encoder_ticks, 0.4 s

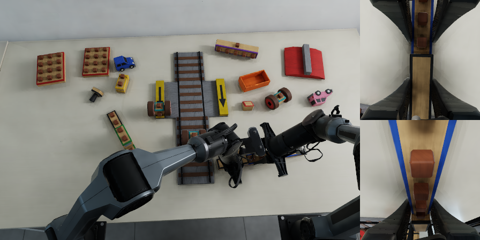R joints -4 103 -38 43 48 43, 226 -211 20, -8 50 -86, -99 -16 0, 31. L joints -61 127 -92 -9 46 25, 213 -132 31, 5 -26 -96, -99 -16 -1, 31. Camera -25 34 827, 43 -1 -90, -3 -100 0
2002,3219,1615,2535,2596,2535,31,1360,3490,1001,1942,2575,2330,31

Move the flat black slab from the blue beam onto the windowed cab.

2003,3246,1630,2504,2534,2537,0,1361,3422,967,1929,2525,2331,0
